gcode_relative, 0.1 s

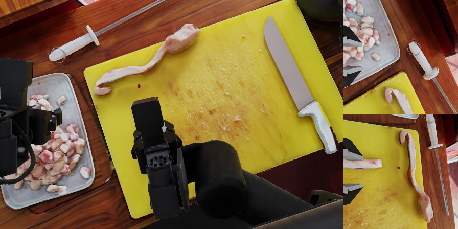R 291 52 74, 58 -2 -82, -3 -100 0, 39. L 379 260 87, 40 -14 -91, -36 -93 -2, 34. Camera 163 45 836, 19 -5 -98, -25 -97 0

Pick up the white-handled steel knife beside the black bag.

T1 G91 G1 X-6.0 Y-23.1 Z2.6 A0.2 B-0.5 C0.7 S58.1
T2 G91 G1 X-16.6 Y-20.2 Z0.8 A0.0 B0.1 C1.9 S34.7
